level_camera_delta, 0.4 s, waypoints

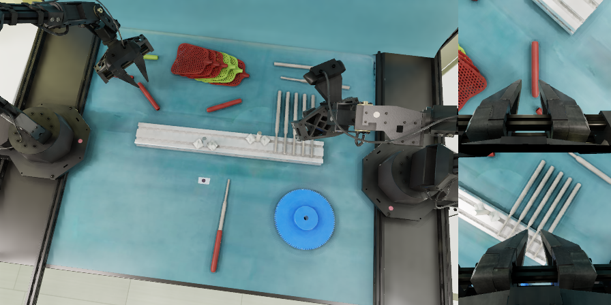R 205 764 312, -23 90 36, 90 6 43, 18. L -228 840 453, 39 84 -38, -80 10 -59, 20. Camera 897, 1 96 29, 100 -1 0

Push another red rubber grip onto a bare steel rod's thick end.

R530528529498539500501 L500500500500500500499
